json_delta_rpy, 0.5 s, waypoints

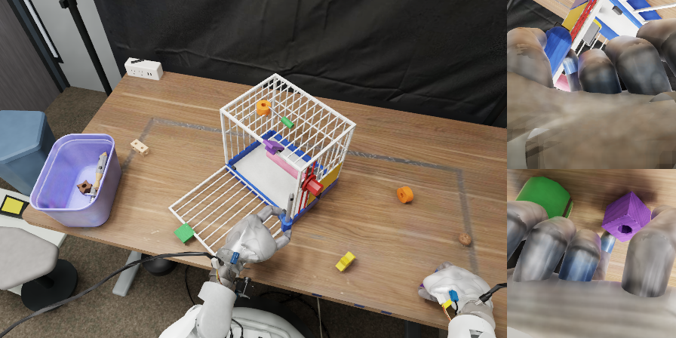R 401 -415 22, 17 16 -97, -70 71 -1, 47, tips -50 -141 220, -54 -207 221, -19 -163 137, 1 -168 131, 22 -172 125. L 426 -39 132, 46 -78 -42, 86 51 -1, 22, tips -40 146 213, -42 191 217, -11 152 137, 10 155 132, 31 158 127. Camera 35 -43 880, 58 12 -80, 21 -98 0

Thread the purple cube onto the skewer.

{"right": {"position": {"x": -1.4, "y": -3.2, "z": -9.0}, "rotation": {"roll": 1.6, "pitch": -1.0, "yaw": -0.4}, "grip": 0.10, "thumb": {"thumb_x": 3.5, "thumb_y": -9.4, "thumb_z": -1.5}, "index": {"index_x": 3.3, "index_y": 6.4, "index_z": -0.7}}, "left": {"position": {"x": 0.2, "y": 0.3, "z": -0.1}, "rotation": {"roll": 0.1, "pitch": -0.1, "yaw": 0.0}, "grip": 0.03, "thumb": {"thumb_x": 0.0, "thumb_y": -0.1, "thumb_z": 0.0}, "index": {"index_x": 0.0, "index_y": -0.1, "index_z": 0.0}}}
